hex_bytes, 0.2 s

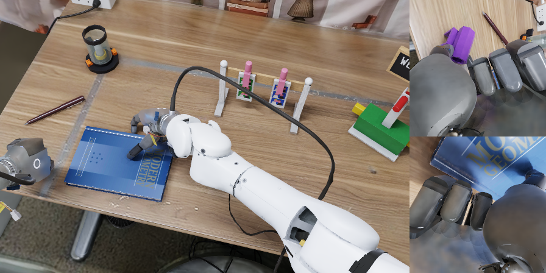R -172 883 511, -40 90 -20, -2 -22 -97, 73, tips -54 -122 236, -52 -207 236, -11 -138 135, 9 -142 131, 21 -151 119. L -412 844 429, -57 68 46, 69 10 71, 25, tips -52 154 228, -52 190 228, -18 148 133, 0 151 127, 13 162 117. Camera 903, 0 86 52, 100 0 0

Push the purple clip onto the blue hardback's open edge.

8068288218008008003868008008008008008008008008008008008008008008008627E67A17F07D07F2FFF800800800800800800800800800800800800800800800
